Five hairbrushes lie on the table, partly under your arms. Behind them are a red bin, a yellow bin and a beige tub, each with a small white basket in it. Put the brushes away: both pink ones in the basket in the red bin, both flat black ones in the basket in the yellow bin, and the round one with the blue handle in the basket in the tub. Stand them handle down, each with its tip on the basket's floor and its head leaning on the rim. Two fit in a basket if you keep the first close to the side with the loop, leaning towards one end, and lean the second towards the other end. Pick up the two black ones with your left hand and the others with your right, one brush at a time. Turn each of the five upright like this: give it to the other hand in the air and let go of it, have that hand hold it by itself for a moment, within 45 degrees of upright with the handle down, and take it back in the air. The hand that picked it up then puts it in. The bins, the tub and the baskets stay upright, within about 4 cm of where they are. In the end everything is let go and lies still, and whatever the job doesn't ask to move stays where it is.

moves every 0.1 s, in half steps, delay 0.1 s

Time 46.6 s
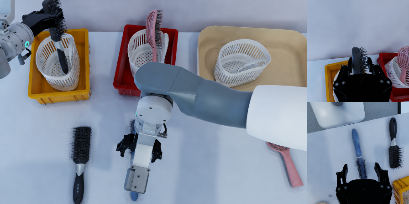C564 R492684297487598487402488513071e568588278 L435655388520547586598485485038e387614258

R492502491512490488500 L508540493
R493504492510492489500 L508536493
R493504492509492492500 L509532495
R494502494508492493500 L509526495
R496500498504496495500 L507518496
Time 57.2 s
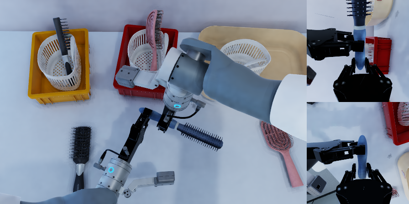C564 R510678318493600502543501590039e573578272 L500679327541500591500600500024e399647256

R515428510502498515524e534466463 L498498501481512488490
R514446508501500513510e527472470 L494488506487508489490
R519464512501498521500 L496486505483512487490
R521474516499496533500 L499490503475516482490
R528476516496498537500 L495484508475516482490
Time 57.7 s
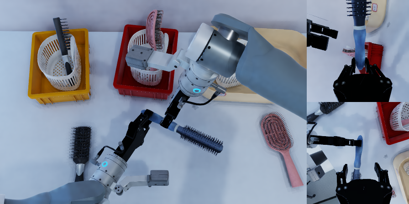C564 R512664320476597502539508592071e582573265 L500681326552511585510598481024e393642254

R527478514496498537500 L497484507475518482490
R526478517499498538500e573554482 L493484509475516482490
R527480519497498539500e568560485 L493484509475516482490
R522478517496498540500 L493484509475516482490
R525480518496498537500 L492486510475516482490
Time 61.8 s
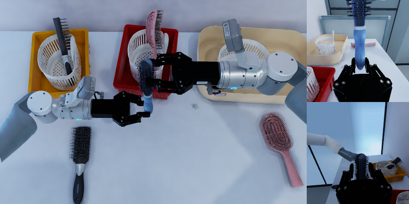C564 R497631327400499499499504600040e606613263 L500673326600501500500500400024e399639262

R501502502500500500461
R501502502500500500461
R507480508502504496490 L471500499503502501540
R513460513504508495490 L441500498504502502540
R516446516507510496490 L424504501503500505540
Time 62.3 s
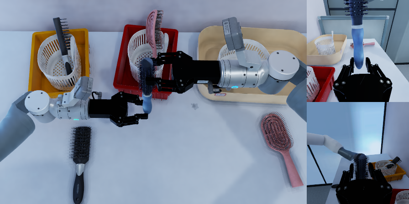C564 R498628329400501503503504600040e607611261 L495673325600501499499501400051e397638261

R524470521512516493490 L432506492512510512522
R534492529516522488490 L441506484521518520508
R540508532515524486490 L459504485523520523500
R539510530516524488490 L467504484523520523500
R539514530516524488490 L475504482523522523500
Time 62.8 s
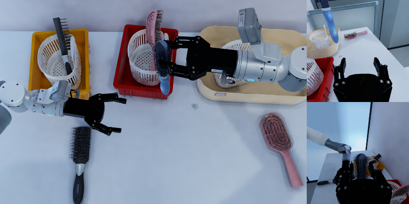C564 R506626336402509520520491598040e612608255 L483675321598516487485513402072e394634260

R539514530516524488490 L474506480523522523500
R539512530516524488490 L476504479523524523500
R539512530515524486490 L473504479523524523500e493452509
R539514530515526486490e517510474 L476504479525522522500e492448507
R539514530516526488490e515514475 L474506480524522525500
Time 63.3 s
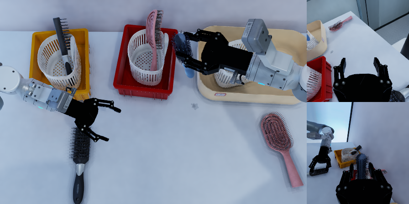C564 R516631345412516545540473588040e616607249 L477678315587540473460527412072e393626262

R538514529514524489490 L474502480524522525500
R538516529513524487490 L473502479525524522500
R538518529515524486490 L473502479524524521500
R538516529515524486490 L475506478523522523500e495446499
R537516531513524487490 L475504478523522523500e495438499
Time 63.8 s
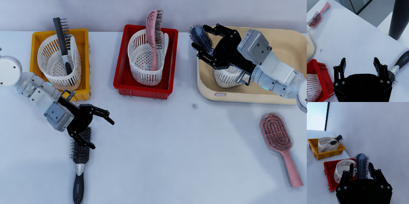C564 R528635354428518567554455571040e619609244 L470681309570564467437533430072e391617262

R537518531516524488490 L472502480524524525500
R536520530516524488490 L474502480523524523500
R535522528513524487490 L476502479523524523500
R536524530513524487490 L476504479523522523500e496450489
R536528530513524487490 L478504478522522522500e497444488
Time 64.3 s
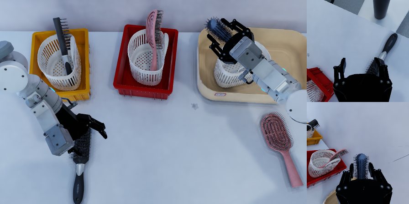C564 R539639364448514584563439548040e619610244 L464683303547583471417529452072e389606260

R529550522508516490490 L474502480522522522500
R524566516505510492490 L481500483518518519500
R522566513504508495490e494532513 L485500486514514515500
R516566507e494534510 L482502485515516514500e502462492
R514572503 L479506484517518518500e503456489
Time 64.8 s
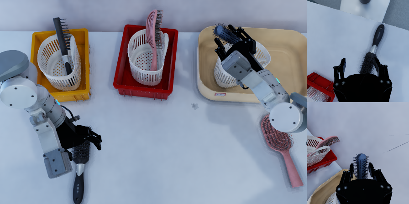C564 R546651369460510591563431535040e617614248 L459684299528594479407521471072e388598258

R512564500 L481500488515516517500
R511558498 L486500485515516514500
R511552498 L481504483516516516500
R509546499 L484504484514514515500e504472491
R506538499 L486502488513512513500e506470494
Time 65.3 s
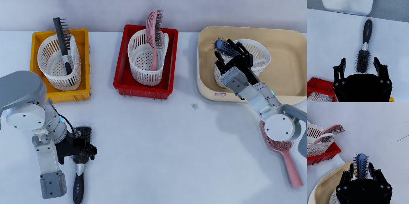C564 R549666369460510591563431535040e615620250 L454685295511599490401510487072e388592255

R506530499 L488500491512512512500
R505526497 L490502492510510508500
R503520498 L490502492507506508500
R502514499 L491500493504504507500
R501512502 L495500499
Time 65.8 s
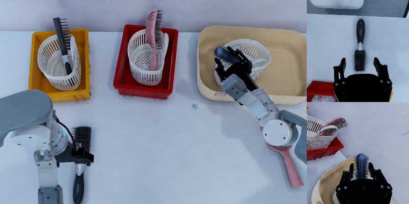C564 R550672368460510591563431536040e614622252 L452686293502600498400502496072e388589254

R501514502 L497500499504502502500
R503516501 L496502498
R503516501 L496502498502502503500e503488498
R502508499 L496500500e504488500
Re501508495
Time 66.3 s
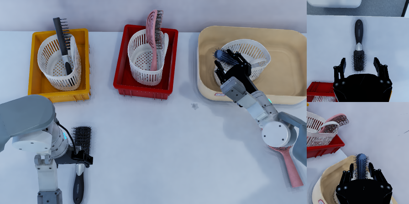C564 R551676368460510591563431535040e613624252 L451686292500600500400500498072e388588254

hold
hold
hold
hold
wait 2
R498500501500500500533 L499530498500500500475
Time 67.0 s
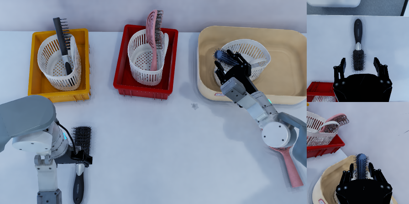C564 R551676368460510591563431535040e614625252 L451686292500600500400500498072e389588254

R498500501500500500533 L497560499500498500475
R500500500500500500528 L497570490497498499485
R500500500500500500509 L497570490
L497574490e496554516
L497570490497496499500e496558512
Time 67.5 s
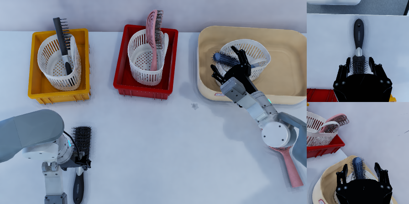C564 R551676368460510591563431535071e614624251 L450700293500600502400500498047e390593258

R511496475 L498554489496496498500
R521490450 L498538492
R529486436 L498532497
R526484434499500498500 L500532496
R516490460 L500520496e497528502
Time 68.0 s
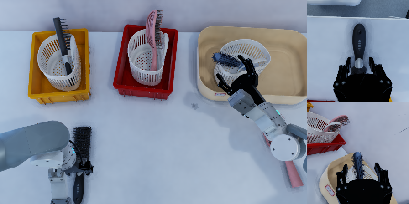C564 R554674358460510591563431536071e619622244 L450711292501600501400501497047e389601260

R500494461504500495500 L498510497e493526497
R486496445507498489500 L501504497
R470504441508498486500 L499502498498498501460
R460504449510498485500 L497500499498498501460
R451508453510498485500 L500502500500500500467
